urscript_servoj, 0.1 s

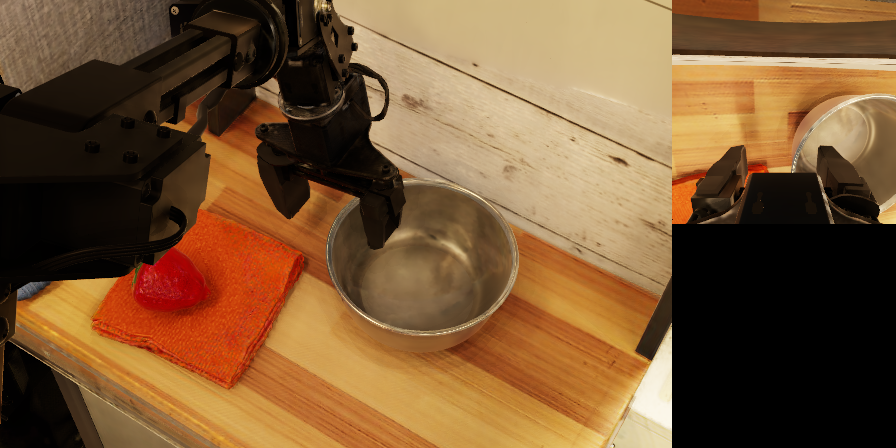R joints 14 32 1 -12 62 19, 372 57 41, 0 -19 -98, 0 -98 19, 56. Camera 23 -159 607, 49 30 -82, 53 -85 0
servoj([0.2411, 0.5548, 0.0149, -0.2176, 1.0805, 0.3355])
rq_move(0)

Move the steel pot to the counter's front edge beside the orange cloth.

servoj([0.2399, 0.5548, 0.0149, -0.2176, 1.0805, 0.3365])
rq_move(19)
